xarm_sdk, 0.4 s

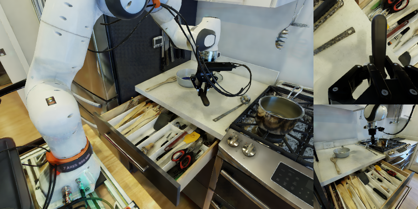R 630 -61 132, -10 -8 -99, -81 59 3, 26. Camera -50 -505 637, 52 62 -59, 75 -66 -2
arm.set_servo_cartesian([629.8, -60.6, 131.7, 178.1, -6.9, -126.1])
arm.set_gripper_position(255)

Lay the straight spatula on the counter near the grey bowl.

arm.set_servo_cartesian([635.2, 32.1, 59.2, 175.2, -10.2, -116.0])
arm.set_gripper_position(0)
